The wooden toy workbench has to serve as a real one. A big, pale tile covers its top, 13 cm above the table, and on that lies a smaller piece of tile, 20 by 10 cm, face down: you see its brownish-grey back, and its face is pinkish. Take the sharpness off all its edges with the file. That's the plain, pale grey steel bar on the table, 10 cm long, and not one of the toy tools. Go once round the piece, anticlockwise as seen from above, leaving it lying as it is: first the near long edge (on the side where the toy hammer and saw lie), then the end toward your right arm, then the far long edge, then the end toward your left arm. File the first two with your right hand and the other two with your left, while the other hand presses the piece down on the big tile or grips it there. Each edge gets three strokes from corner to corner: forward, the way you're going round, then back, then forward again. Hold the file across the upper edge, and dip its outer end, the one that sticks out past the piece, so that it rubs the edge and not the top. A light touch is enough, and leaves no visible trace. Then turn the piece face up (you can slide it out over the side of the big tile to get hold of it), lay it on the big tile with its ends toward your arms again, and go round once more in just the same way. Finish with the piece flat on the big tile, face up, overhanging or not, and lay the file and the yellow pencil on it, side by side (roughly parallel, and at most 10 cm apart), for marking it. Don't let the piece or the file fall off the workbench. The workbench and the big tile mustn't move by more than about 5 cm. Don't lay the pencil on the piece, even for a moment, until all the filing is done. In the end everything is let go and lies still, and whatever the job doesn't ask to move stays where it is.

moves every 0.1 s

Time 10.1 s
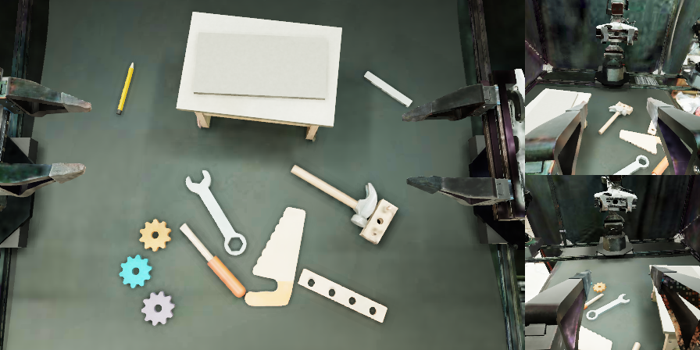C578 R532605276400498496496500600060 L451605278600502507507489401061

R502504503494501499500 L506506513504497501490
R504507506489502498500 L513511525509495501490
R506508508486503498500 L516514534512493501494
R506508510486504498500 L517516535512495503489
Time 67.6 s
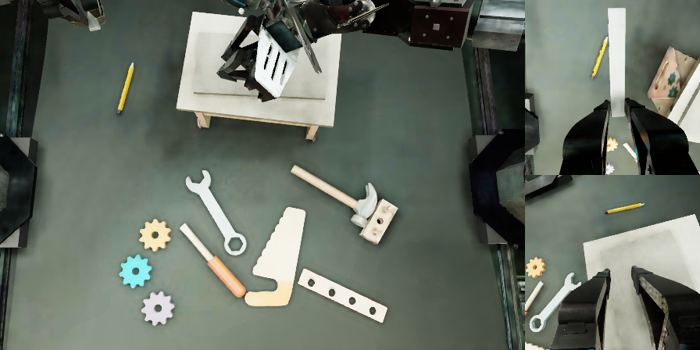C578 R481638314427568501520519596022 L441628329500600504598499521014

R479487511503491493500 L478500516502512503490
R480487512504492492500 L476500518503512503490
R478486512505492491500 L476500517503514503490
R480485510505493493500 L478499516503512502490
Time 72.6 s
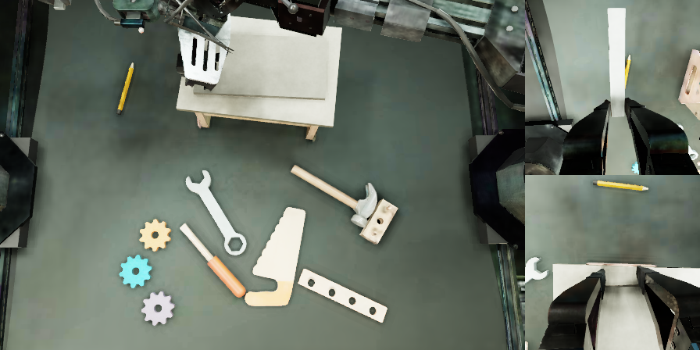C578 R469649320457590499501501600031 L430628336497600508600503501014

hold
hold
R500502500
R510507500
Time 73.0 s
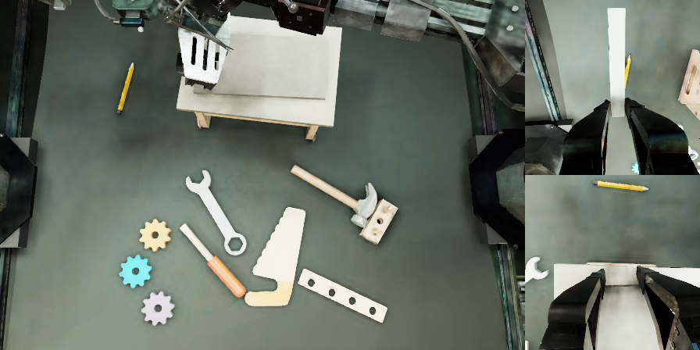C578 R469649320457590499501501600031 L430628336497600508600503501014

R519510500
R526509499
R531511500
R533513500
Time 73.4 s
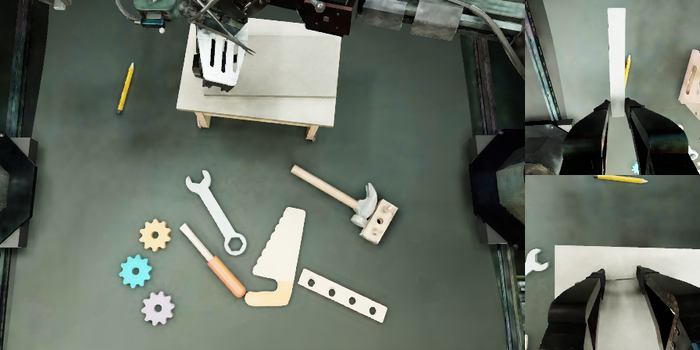C578 R475648319454589500502501600031 L430628336497600508600503501014

R534515500
R535518500499500497500
R535519500499500496500
R528502500499500495500
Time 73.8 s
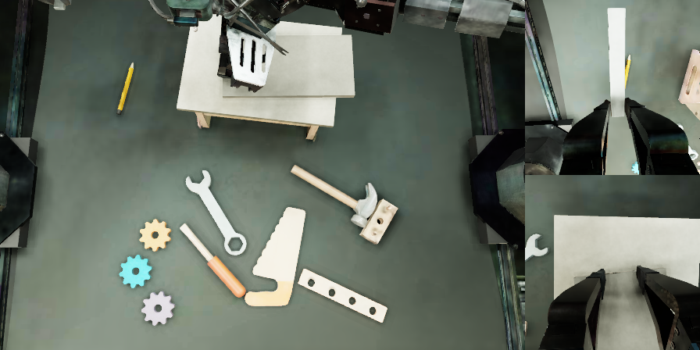C578 R483647319453588500502501600031 L430628336497600508600503501014

R521485501499499495500
R529474499499499496500
R538465499
R530478500
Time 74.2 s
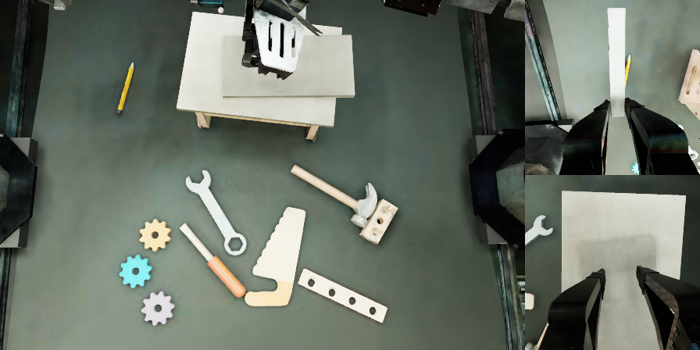C578 R493637319455589500501501600031 L430628336497600508600503501014

R517497500
R507508499
R505510498499499497500
R504509498
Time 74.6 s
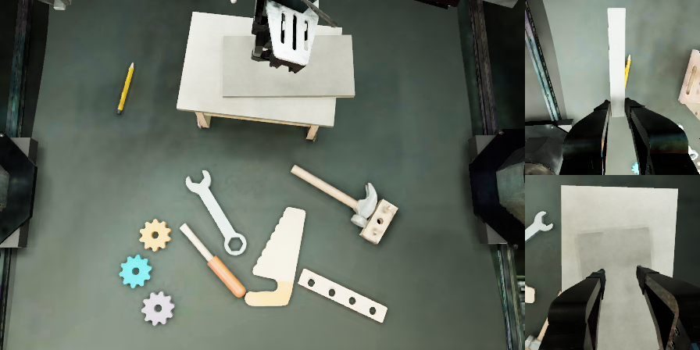C578 R495635320455589500502501600031 L430628336497600508600503501014

R504509498
R503507500
R501505499
R501504501
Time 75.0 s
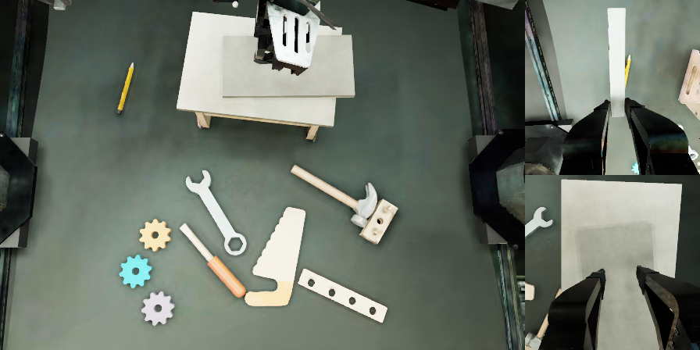C578 R496636319456590499501501600031 L430628336497600508600503501014

R500503500
R500503500
R500503500
R500503500
R499502500
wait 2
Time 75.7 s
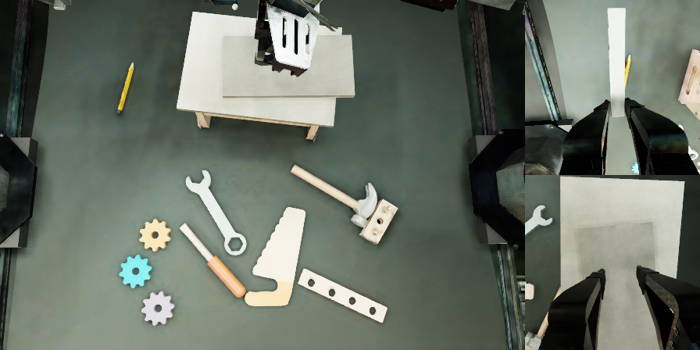C578 R496637319457590499501502600031 L430628336497600508600503501014

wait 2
R487504501
R475507501500498499500
R470507501
R478502498
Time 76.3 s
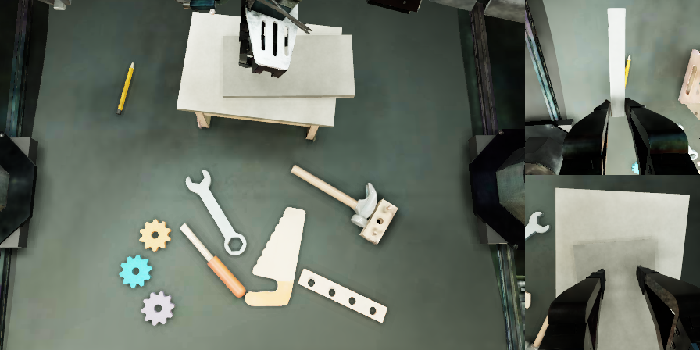C578 R490641320459591498499502600031 L430628336497600508600503501014

R482500498501498501500
R483499499
R483498499500498501500
R485498499
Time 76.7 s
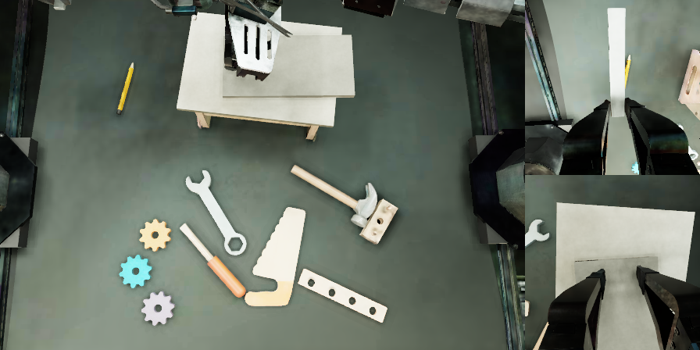C578 R485643320459591497498502600031 L430628336497600508600503501014

R486498498
R487496498501499501500
R488496498
R488496498501499500500
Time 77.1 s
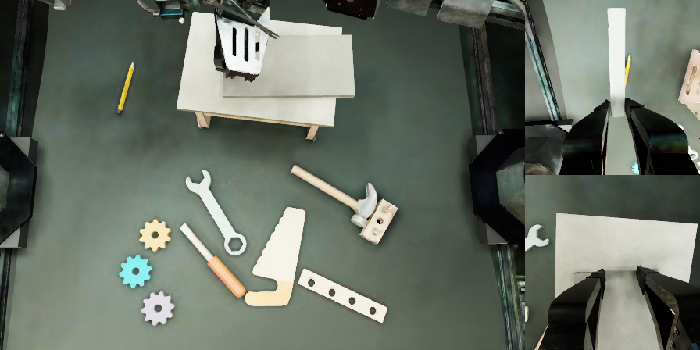C578 R482644320460592497497502600031 L430628336497600508600503501014

R489496498
R492495498
R495494499
R496493499
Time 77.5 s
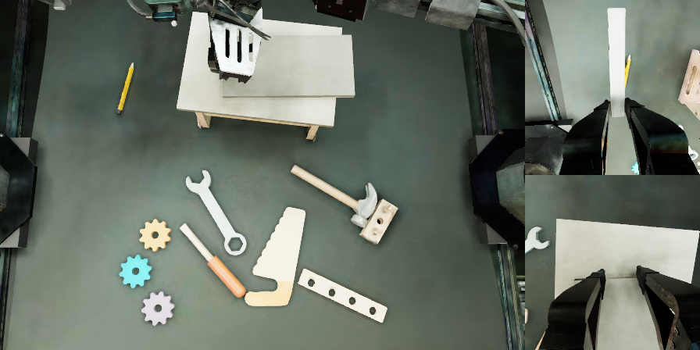C578 R481645320461592497496502600031 L430628336497600508600503501014

R497493498
R497492498
R497492498
R498494498
R498495499
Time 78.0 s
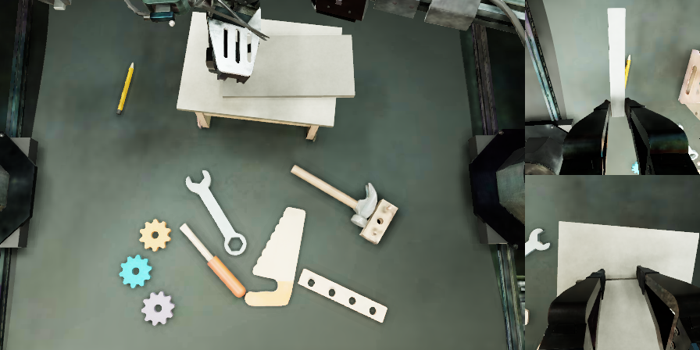C578 R480644319460592497496502600031 L430628336497600508600503501014

R499495500
R499497500
R500498500
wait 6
R500498499
hold
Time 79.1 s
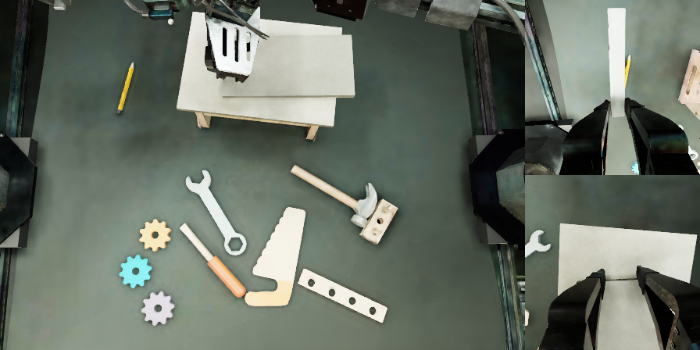C578 R480643320460591497496501600031 L430628336497600508600503501014

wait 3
R501504500
R500507499
R501509500
R501511500
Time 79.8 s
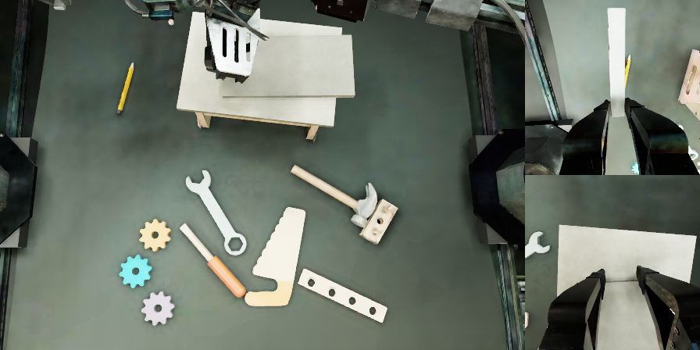C578 R479644320459591498497501600031 L430628336497600508600503501014

R502513499
R502514499
R502514499
R502515499
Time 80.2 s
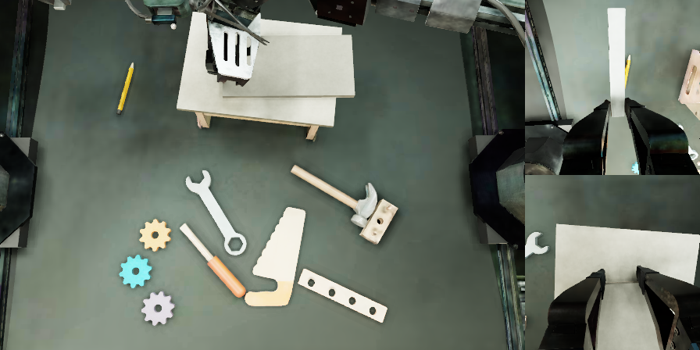C578 R479646320458591498497501600031 L430628336497600508600503501014

R502516499
R502517499
R502517499
R502518499
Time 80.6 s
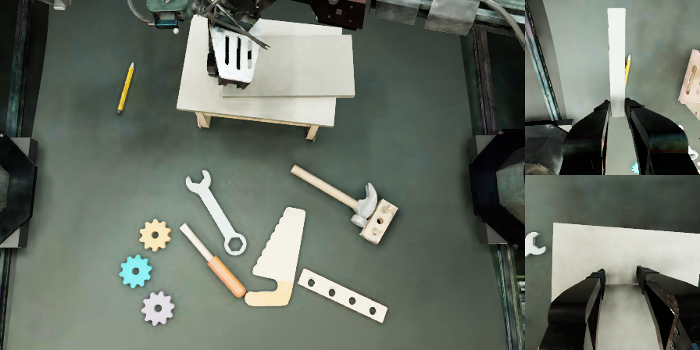C578 R479648320458591498497501600031 L430628336497600508600503501014

R502519499
R502521498
R502522498499499498500
R502523499
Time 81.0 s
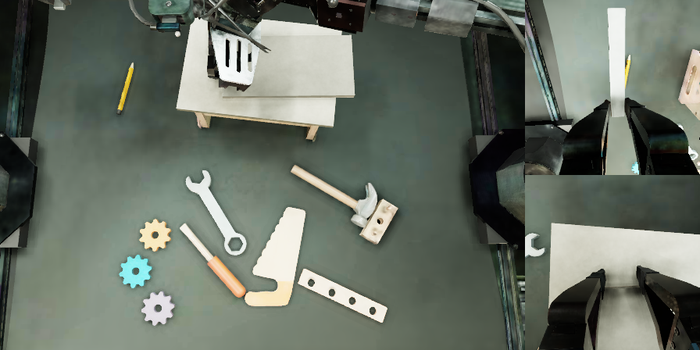C578 R479649320456590499497500600031 L430628336497600508600503501014

R500500500500500500500
R500500500500500500500
R501502500
R500502500
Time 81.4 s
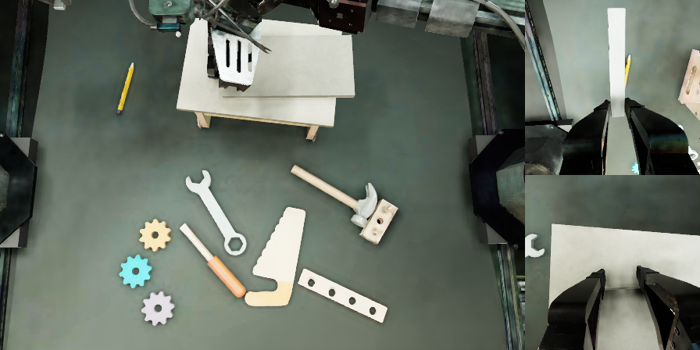C578 R479649320456590499497500600031 L430628336497600508600503501014

R510506500
R519509500
R527512499
R531513501
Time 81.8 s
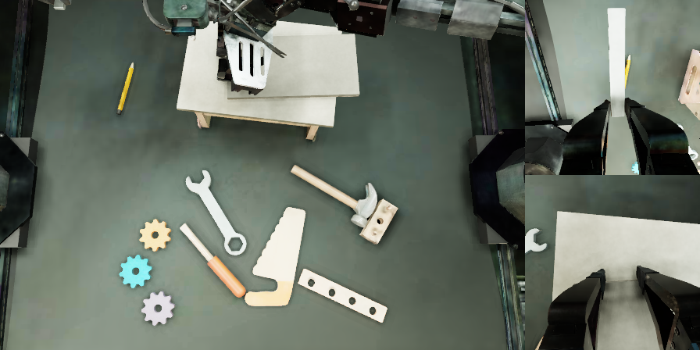C578 R483648318453588499496499600031 L430628336497600508600503501014

R525497504
R518482504499501497500
R527472504499501497500
R537466504
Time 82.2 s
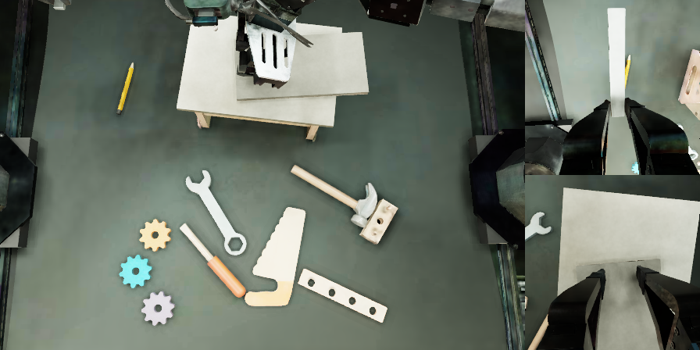C578 R491641318455589498496500600031 L430628336497600508600503501014

R529477506
R517496504
R507506502
R504508501
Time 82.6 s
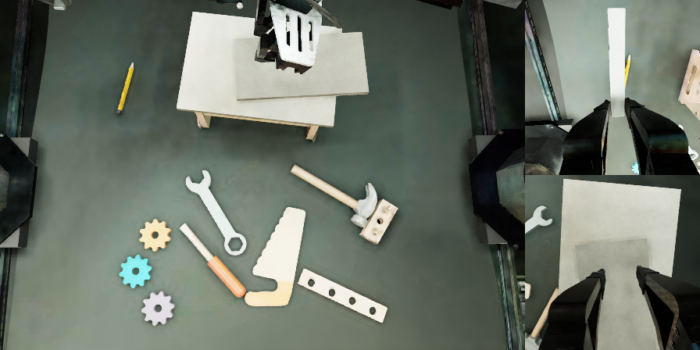C578 R496636320455589499497499600031 L430628336497600508600503501014

R503508501
R503508501
R502506501
R501505501
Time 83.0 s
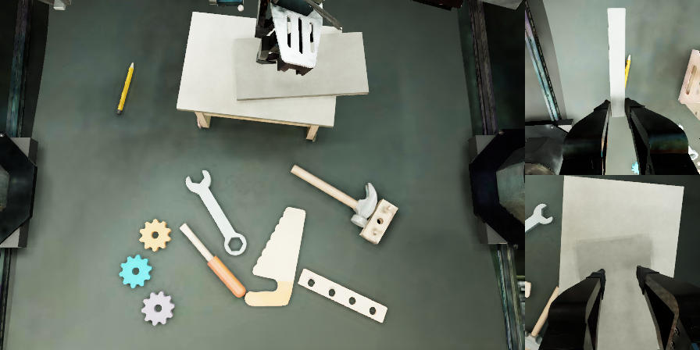C578 R497636320455589499497500600031 L430628336497600508600503501014

R501504502
R501504502
R500503501
R499503500
R500502500
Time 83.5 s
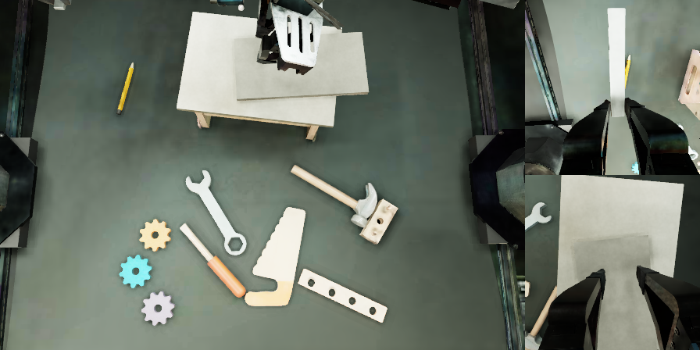C578 R497637320456590499497500600031 L430628336497600508600503501014

hold
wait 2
R505499500507497502500
R512498501514494504500
R516494500519492506500
